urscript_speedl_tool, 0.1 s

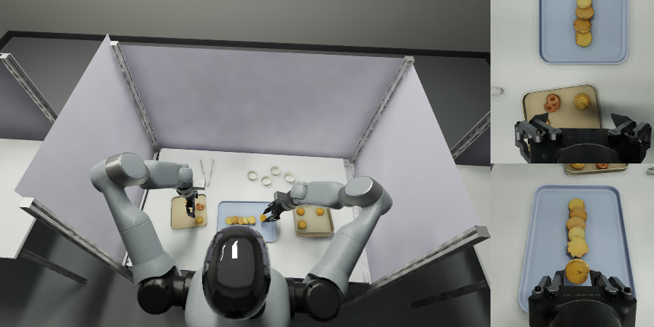R 105 1328 575, -50 87 1, 1 0 100, 40. L -229 1261 594, 8 100 0, -2 0 -100, 101. Camera 1387, 1 83 56, 100 -1 0

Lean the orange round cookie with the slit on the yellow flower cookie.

speedl(in_tool([0.015, 0.005, 0.019, 0.00, 0.03, 0.00]), a=5) # right
rq_move(163) # right
speedl(in_tool([-0.012, -0.002, -0.006, 0.00, 0.00, 0.00]), a=5) # left
rq_move(0) # left
